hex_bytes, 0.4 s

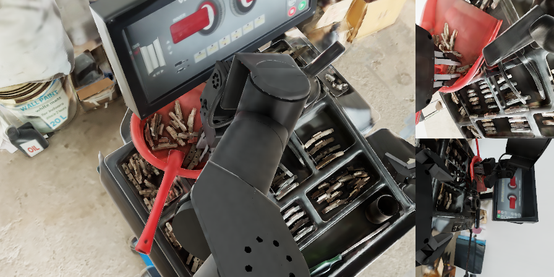R 339 657 324, -68 26 68, 71 -1 71, 107. L 8 725 317, -26 96 -10, 22 -5 -98, 23. Camera 809, 1 90 43, 100 -1 0

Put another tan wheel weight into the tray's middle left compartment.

80080080080080080000080D7F981C801811807E55
